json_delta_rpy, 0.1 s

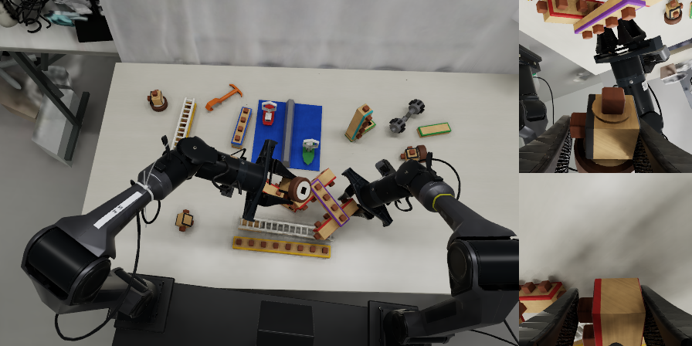R 278 -178 79, 1 39 -92, -64 -70 -30, 43. L 229 -9 260, 1 -87 -49, 92 -18 34, 43. Camera -38 35 950, 39 3 -92, 11 -99 2

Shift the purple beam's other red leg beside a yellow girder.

{"right": {"position": {"x": -4.0, "y": 4.9, "z": 5.6}, "rotation": {"roll": 1.3, "pitch": -2.3, "yaw": 3.2}, "grip": 0.00}, "left": {"position": {"x": 0.1, "y": 0.1, "z": 0.6}, "grip": 0.00}}
